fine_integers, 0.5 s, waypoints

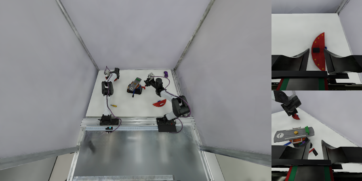R 419 -105 200, 77 62 -15, 63 -77 12, 42. L 563 373 50, 28 83 -48, 96 -22 18, 54. Camera -146 2 970, 49 1 -87, -1 -100 -2
41865,-10517,19995,-19747,-8242,-17782,4196,56310,37344,5049,-17462,-15453,-12027,5392

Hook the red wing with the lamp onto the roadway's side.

41887,-10511,20066,-19796,-8187,-17770,4126,56555,37742,3490,-17815,-15281,-11805,5369
